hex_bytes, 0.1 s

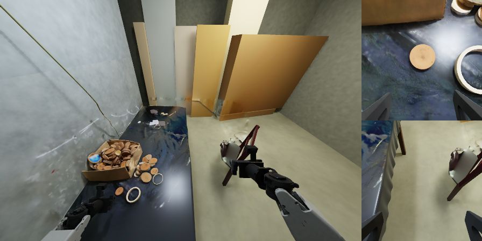R 303 480 297, 1 61 79, 100 0 -1, 89. L -444 754 226, -3 80 60, 100 1 4, 68. Base. Camera 854, 0 58 81, 100 0 0

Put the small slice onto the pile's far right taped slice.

80080080080080080002D7B98388DB7D67CA7EB3B8800800800
